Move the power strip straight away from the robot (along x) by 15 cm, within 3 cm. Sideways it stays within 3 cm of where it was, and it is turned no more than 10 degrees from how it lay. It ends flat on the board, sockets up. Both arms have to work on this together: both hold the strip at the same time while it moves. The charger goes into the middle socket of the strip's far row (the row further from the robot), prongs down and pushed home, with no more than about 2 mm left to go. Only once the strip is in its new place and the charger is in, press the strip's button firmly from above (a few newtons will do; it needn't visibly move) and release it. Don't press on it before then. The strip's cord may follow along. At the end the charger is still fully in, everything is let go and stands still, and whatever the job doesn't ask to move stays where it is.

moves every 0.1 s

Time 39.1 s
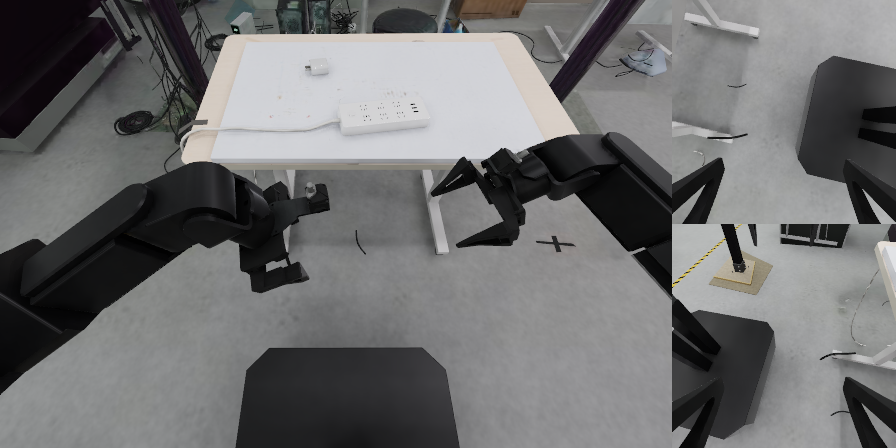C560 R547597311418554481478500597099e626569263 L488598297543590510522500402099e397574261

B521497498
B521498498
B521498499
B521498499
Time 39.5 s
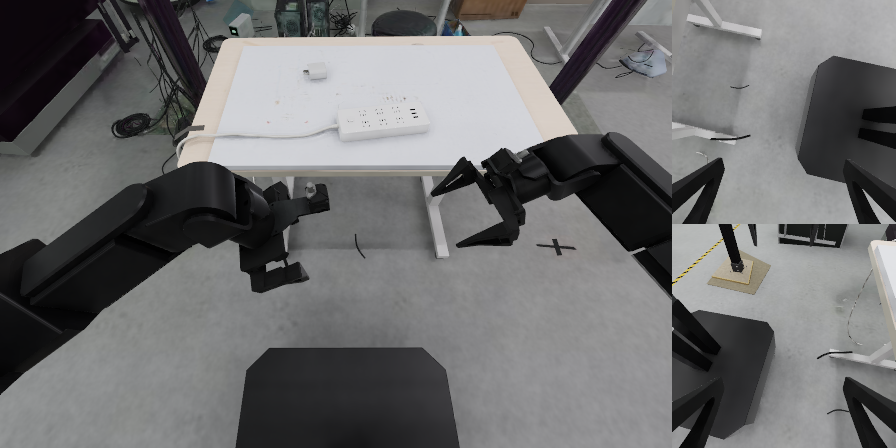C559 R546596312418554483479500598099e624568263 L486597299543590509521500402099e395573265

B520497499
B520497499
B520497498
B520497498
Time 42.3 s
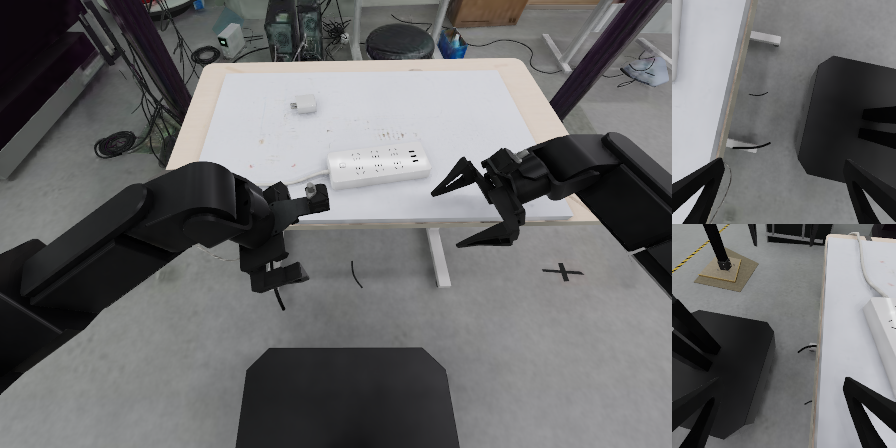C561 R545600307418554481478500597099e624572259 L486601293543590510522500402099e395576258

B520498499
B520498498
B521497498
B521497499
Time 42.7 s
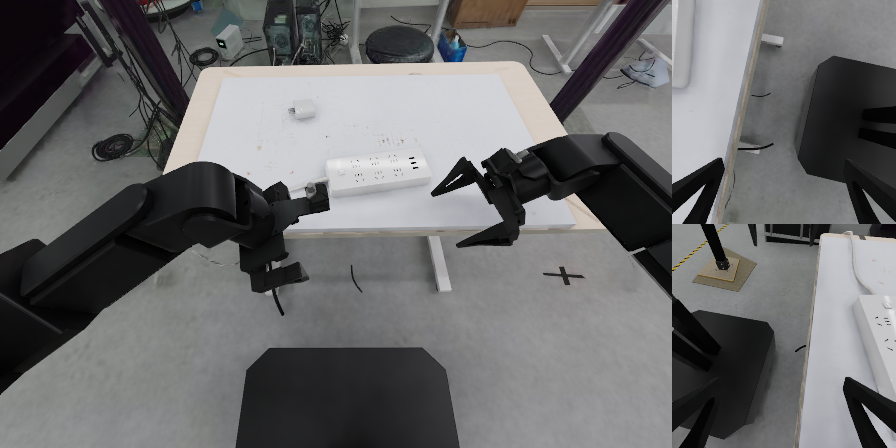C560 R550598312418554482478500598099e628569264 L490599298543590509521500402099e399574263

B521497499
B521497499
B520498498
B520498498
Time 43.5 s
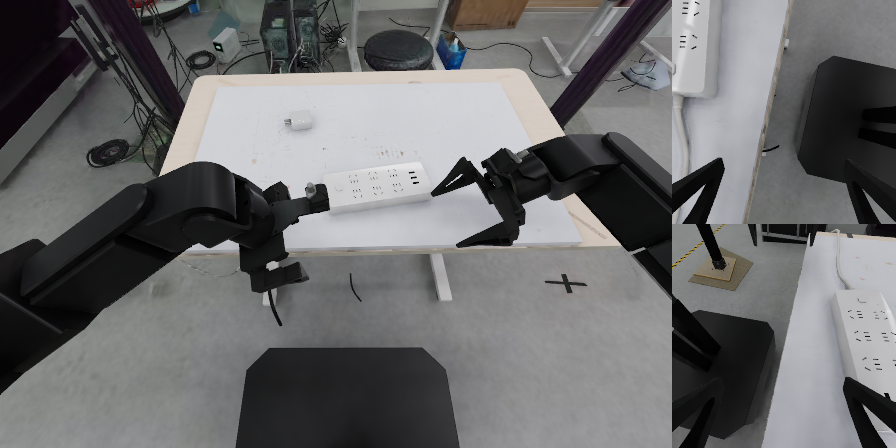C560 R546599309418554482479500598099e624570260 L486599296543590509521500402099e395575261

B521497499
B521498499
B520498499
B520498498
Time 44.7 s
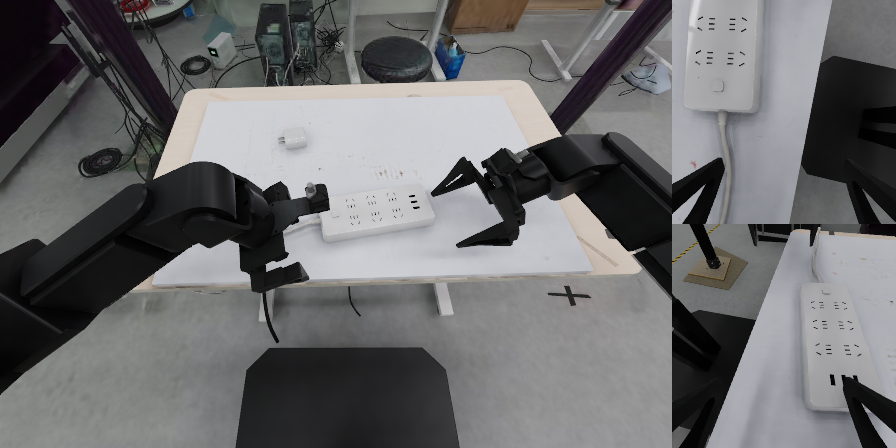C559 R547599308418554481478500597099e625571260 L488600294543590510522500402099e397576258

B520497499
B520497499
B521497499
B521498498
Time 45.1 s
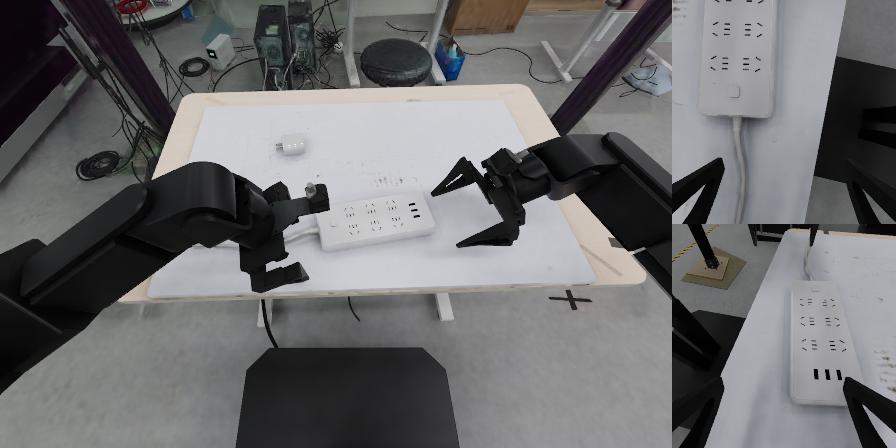C561 R545599307418554482478500598099e623571259 L486600294543590509521500402099e394576258

B521498498
B521498499
B520497499
B520497499
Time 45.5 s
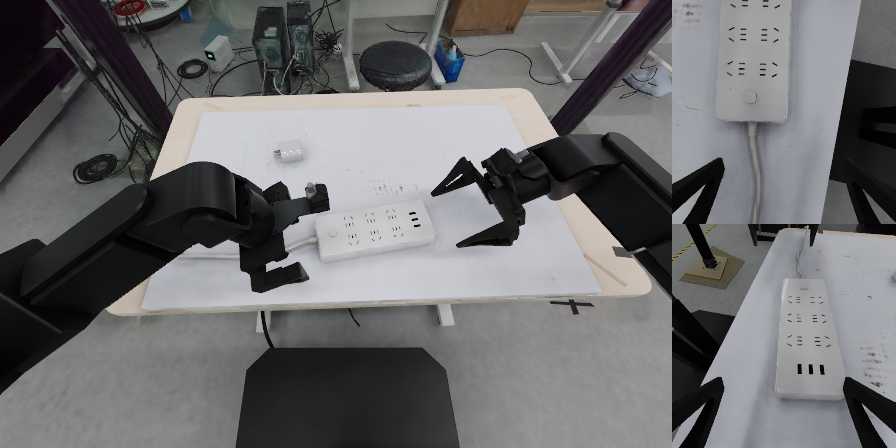C560 R544600309418554481478500597099e623571261 L485600296543590510522500402099e394576260

B520497499
B520497498
B521498498
B521498498
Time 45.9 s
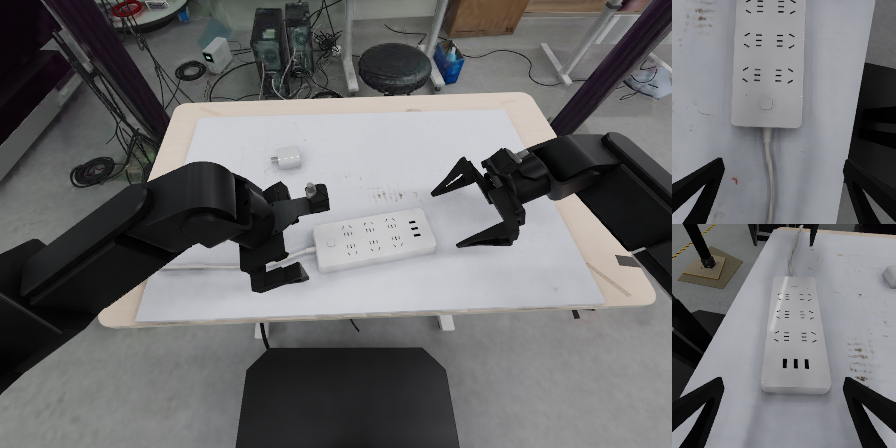C561 R547601306418554482479500598099e625572257 L488601293543590509521500402099e396577258

B521498499
B516498499
B511498500
B506498500
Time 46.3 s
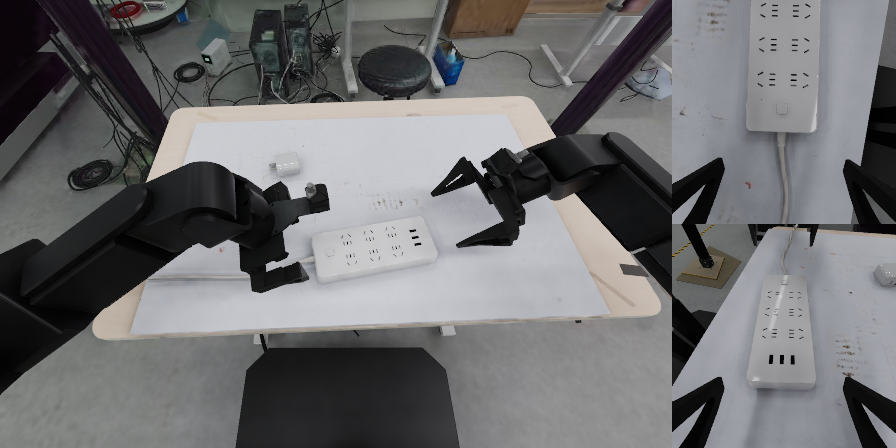C560 R544600312418554482478500598099e622571264 L484601298543590510522500402099e393576263

hold
hold
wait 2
R502515498500501500500 L502515501500502500500
R505529496500503500500 L504529502500503501500
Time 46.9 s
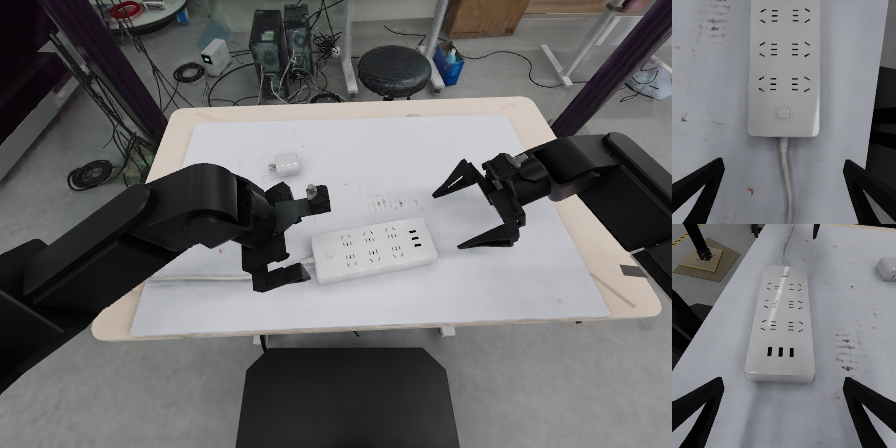C560 R545603312419557483478498598099e621573263 L485603299544589510520502402099e393576263

R500531497498504503500 L500536501e499498502
R497528497497502503500 L501532497e498497501
R498516501 L499523498
R499511501 L498517502
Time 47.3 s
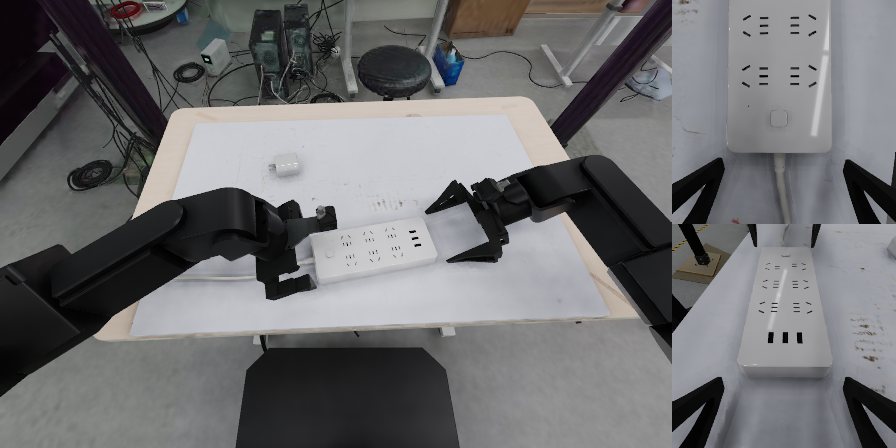C560 R544613310418554483480500598099e617579259 L487613299544590508519500402099e394577263

R494508500 L504511503
R487504499 L509509501
R485503495e504494504 L514506500e509502511
R485502493e508489505 L515503500e508500512
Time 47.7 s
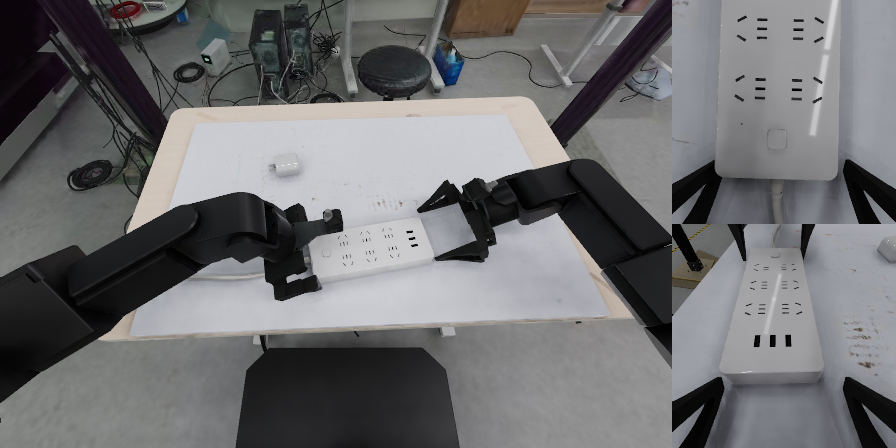C560 R540615311416552485483501599099e617580260 L489616299543590507520498402099e396578265

R491503489500496497500 L510499503
R494495498 L508498505
R493494498 L507499504
R492496498e508487508 L507500504
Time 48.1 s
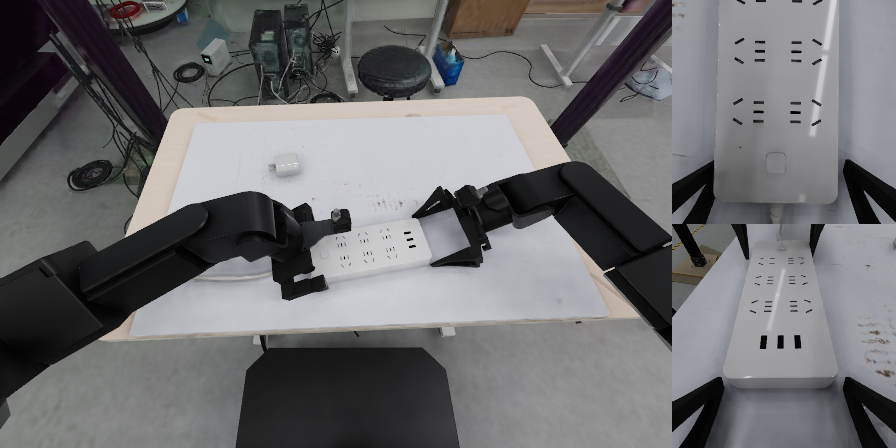C560 R538616310417554484482501598099e618578261 L491616299543590507519498402099e398578267

R490496497e508484509 L509499505e505496512
R495498495502497497500 L510498504e505495513
R496497496 L505498504
R496496496 L503499502
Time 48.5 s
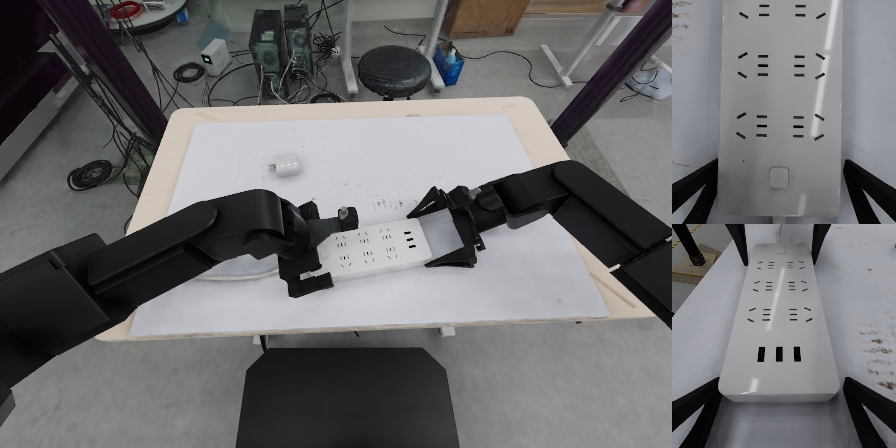C560 R536616310418554484482501598099e620574264 L494616300542590508520499402099e399577270

R498496497e503494503 L502500502
R498497498e503494503 L502500502
R500497497 L502499502
R499496499 L502499501
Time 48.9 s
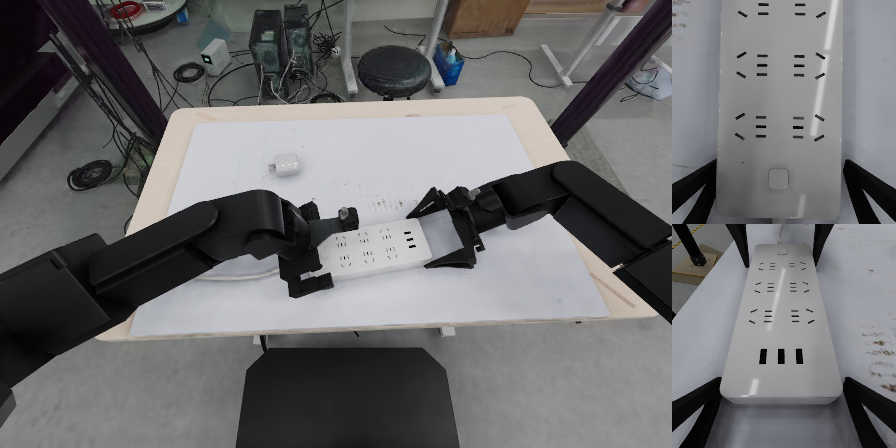C560 R535616309418554484481501598099e620573264 L494616300542590508520499402099e399577270

R499497500 L502499502
R500498500
hold
hold
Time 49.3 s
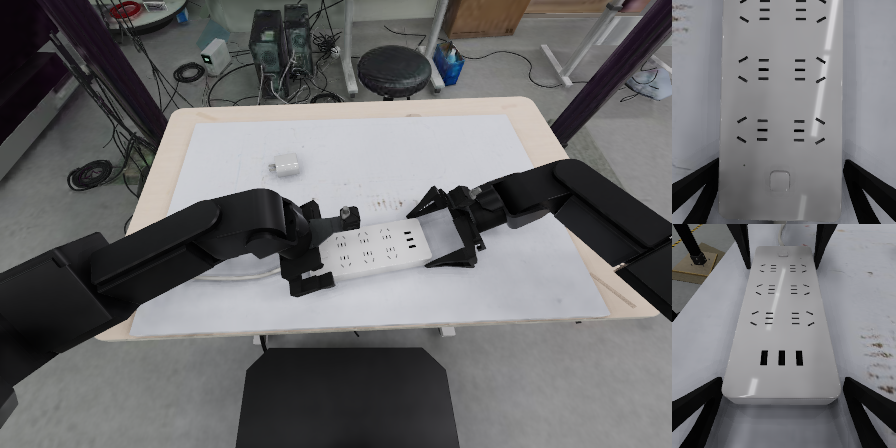C560 R535615309418555484481500598099e620573264 L494616300542590508519499402099e400577270

hold
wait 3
R497500500
R494499499
R492499498
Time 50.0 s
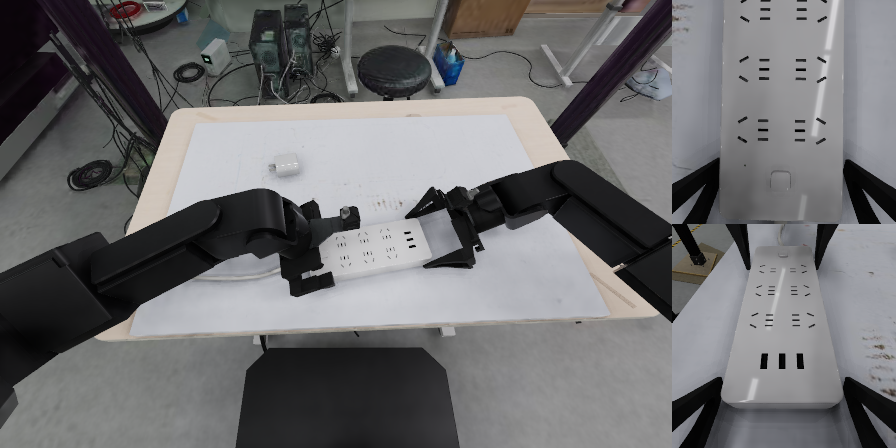C560 R535615309418555484481500598099e620573264 L494616300542590508519500402099e400577270

R493499498
R495499499e502495503
R496499499e502495503
R500499498
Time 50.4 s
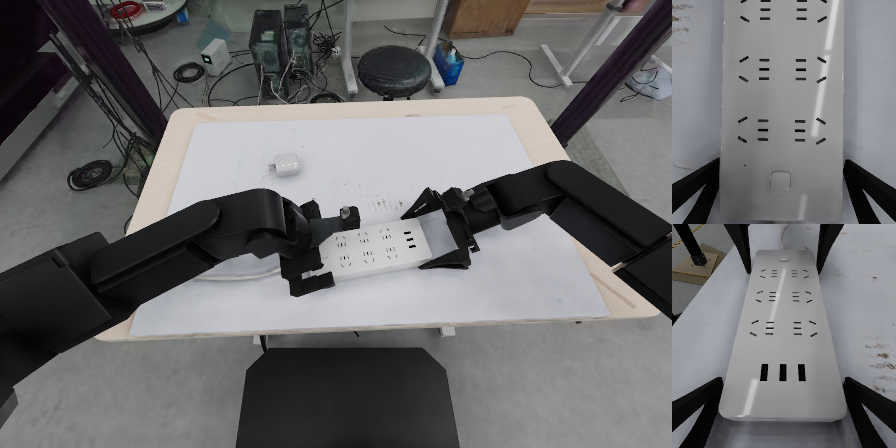C560 R533615308418555484480500598099e620572266 L494616300542590508519500402099e400577270

hold
hold
hold
hold
R500500500500501501466 L500500500500500500466
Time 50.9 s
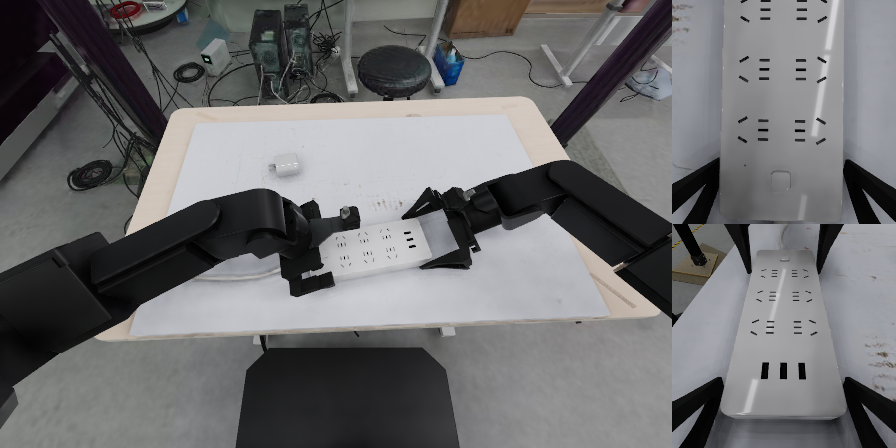C560 R533615308418554484481500598092e620572265 L494616301542590508519500402092e400577270

R500500500500501501466 L500500500500500500466
R500502499500500500480 L500500500500500500480
R500501500500500500482 L500500499500500499482
R500500500500500500481 L500500499500500500482
R500500500500500500481 L499500500500500500482
R500494505 L500494504
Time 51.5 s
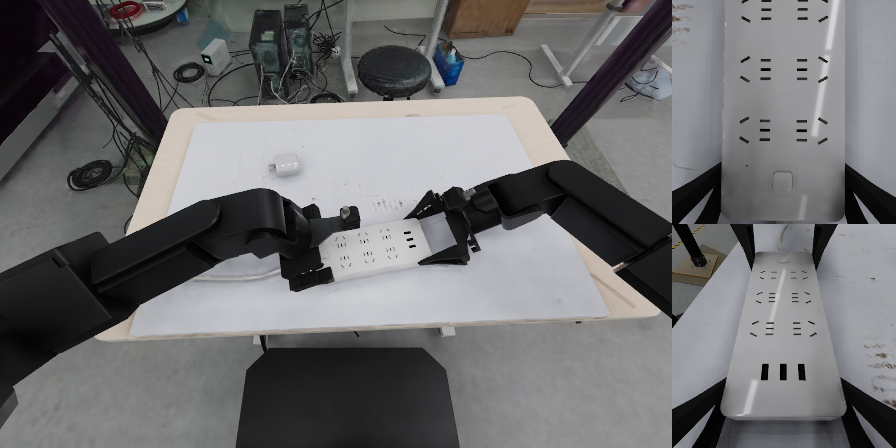C560 R533615308417554484481500598084e620571266 L494616301542590508519500402084e400577271

R500488509 L499488509
R499488522500501500490 L499486524
R500489535501502500490 L499489534501501500490
R500492540 L498491539500501500490e504480526
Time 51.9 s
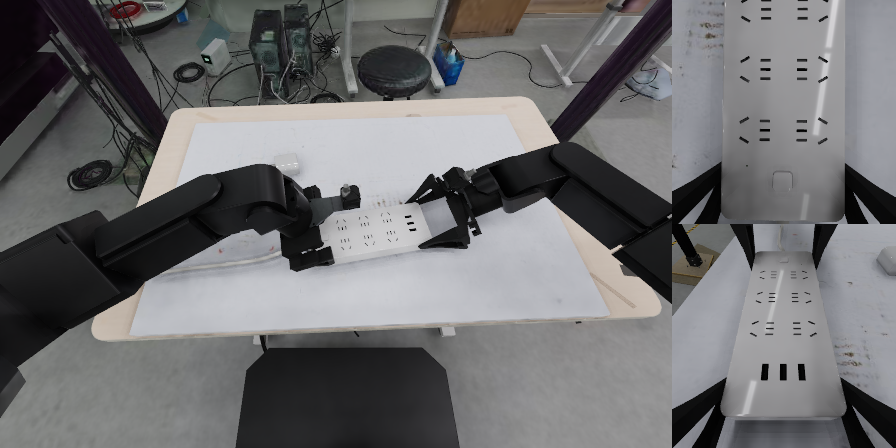C560 R533611317417554485482499598084e619569271 L494612309543590508518500402084e401574276

R499496527e493488522 L498495526e501483519
R499499527500502500490e492487523 L497497527500500500490
R499502529 L498500530
R500501538 L498499540499500500490
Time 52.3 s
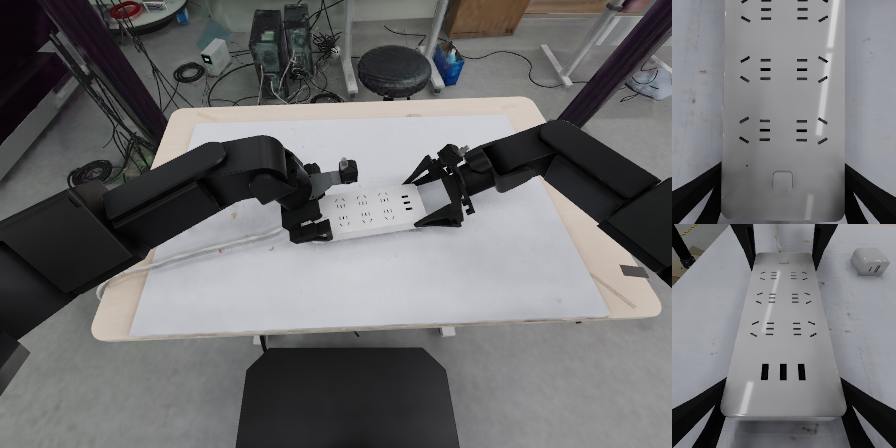C560 R533610325417554487484499599084e616566278 L494612319543590508516501401084e402569282

R499499528499501499490 L498498528
R500498527499502499490 L498497527499500500490
R500501527e488485523 L500498529
R500499531e486481526 L499497533500500499490
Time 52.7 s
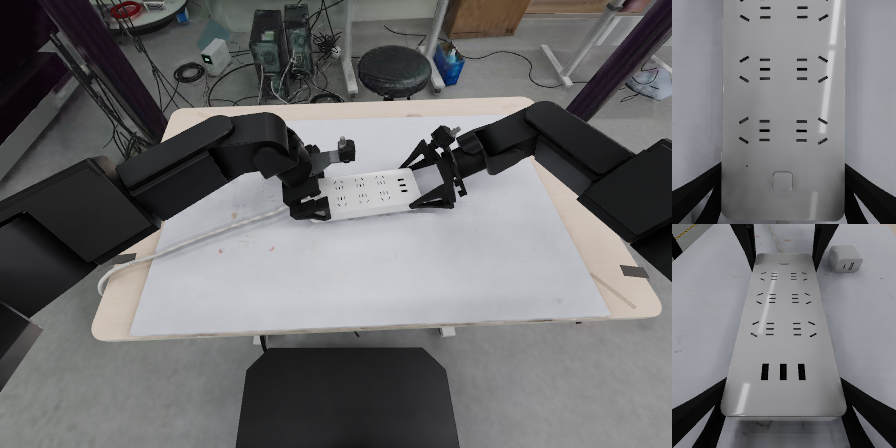C560 R532610337417554488485499599084e610563287 L493612332542590506515500401084e406566289

R501497527500501499490 L499497526
R500500517 L498498517
R500503513 L499502512
R501505513e493486513 L499503512
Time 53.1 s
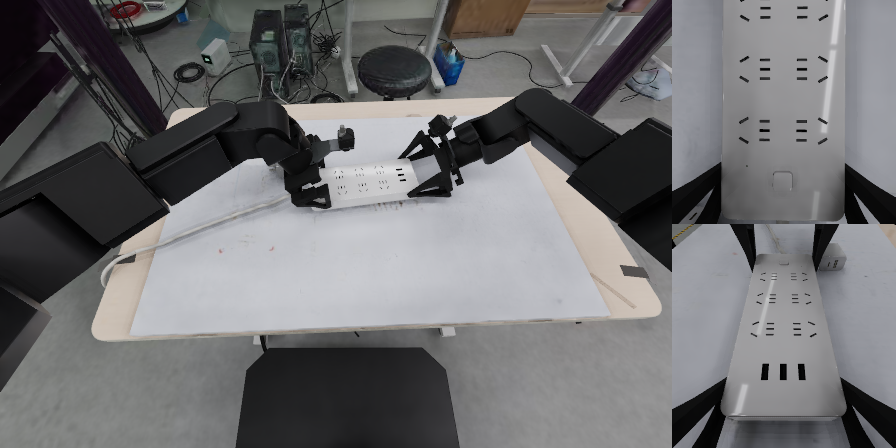C560 R532611343416553488485500599084e606560292 L493613337542590506514500401084e409564292

R500504513e494484514 L499503512499500500490
R501500509 L500499508
R501502506 L500501505
R500505504 L499504502
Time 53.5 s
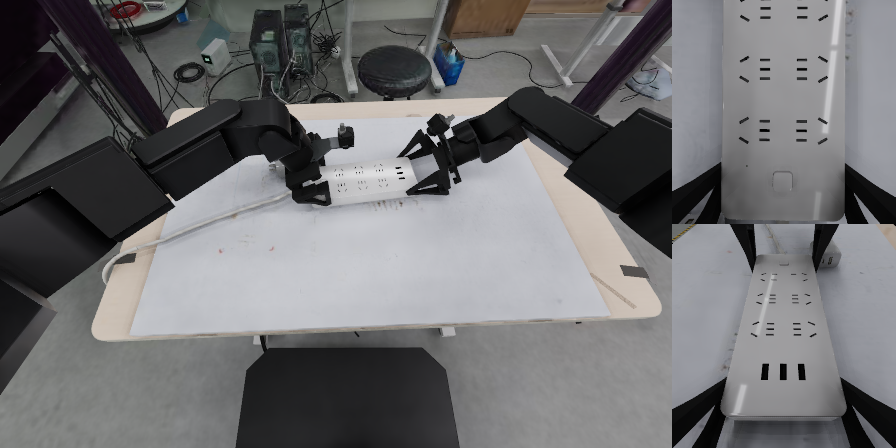C560 R532613345416553488486500599084e605557295 L493614340542590506514500401084e410563293

R499507503 L499506501
R500507503e498492506 L499508500
R500507502e498491506 L499508499
R502505501 L501504499
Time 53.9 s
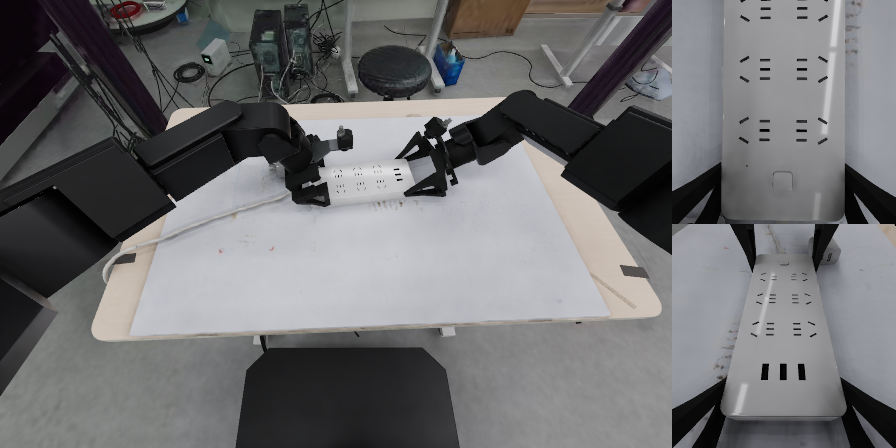C560 R532614346416552488486499599084e604556296 L493616340542591506514501401084e410563293

R501503500 L501503499
R501503500 L501503499
R501504500 L501503499
R500503500 L501503499
R501503500 L501503499
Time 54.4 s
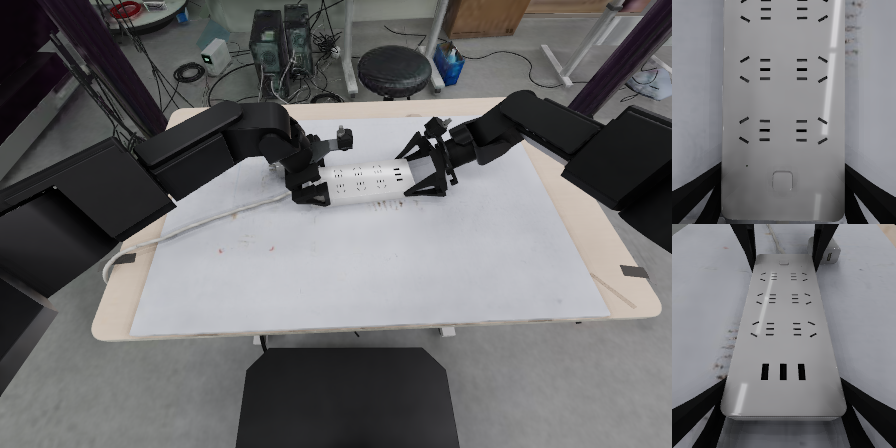C560 R532615346416553488486499599084e604556296 L493616341542590506514500401084e410564293

R501503500 L501503498
R501503500 L501503498
R500502499 L501503498
R500502499 L500502498
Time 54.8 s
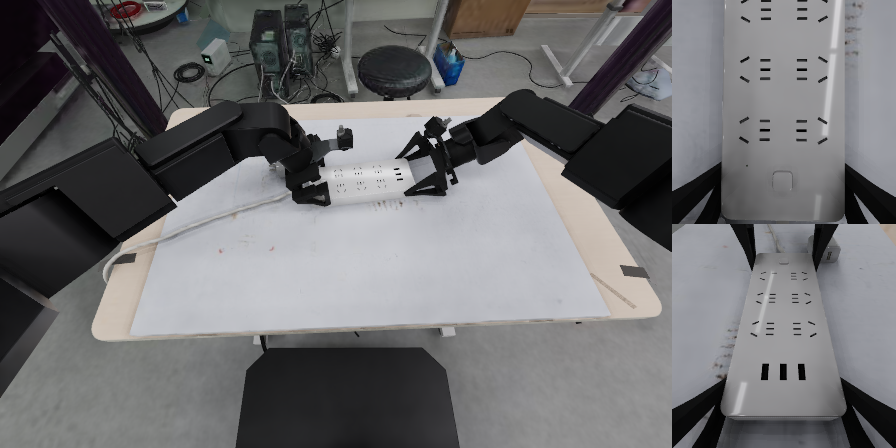C560 R532615346416553488486499599084e603555296 L493616341543590506514500401084e410564293

R500502499 L500502498
L500503498
L500503498
L500502498
L500502498
L500502498500500500517
L500502499500500500517
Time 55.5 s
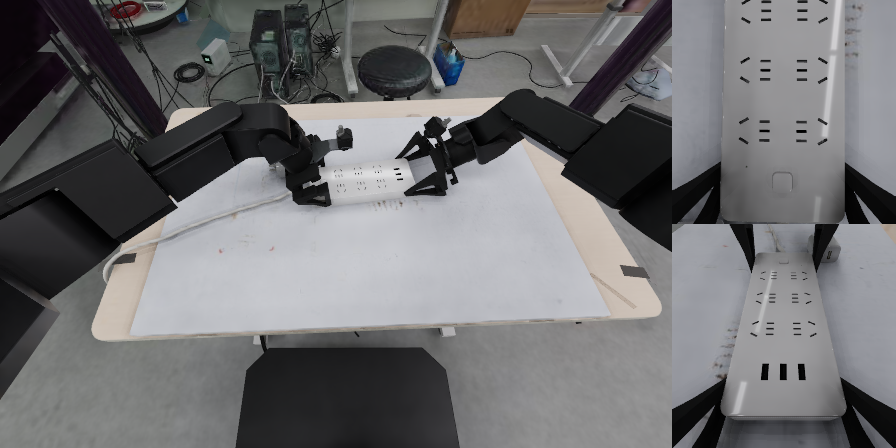C560 R532615346416553488486499599084e603555297 L493617340543590506514499401092e410564293

L500500499500500500514
L499495503
L500494503
L500495503
L500496502
L493478501501501502500
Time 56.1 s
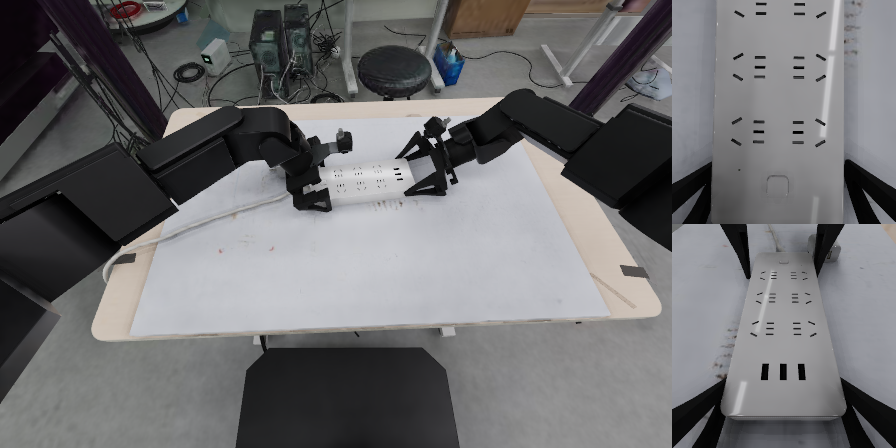C560 R532615346416553488486499599084e603555297 L493617339542590504514498401099e410564293

L485460500501502504500
L482453508503505506500
L476459515503506511500
L479475521502505513500
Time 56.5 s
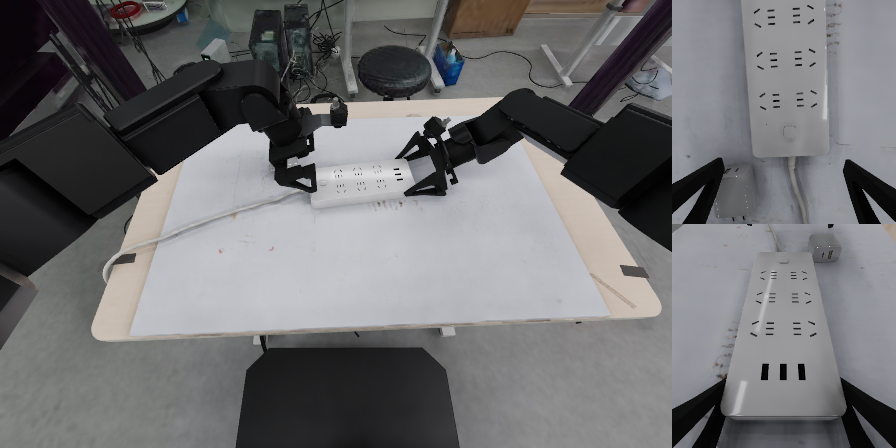C560 R532615346416554488485500599084e603555297 L487603341534594503508500400099e408556296

L480490523501505514500
L485500515499502509500e505469516
L492500514499502507500e509467517
L485498516500504512500
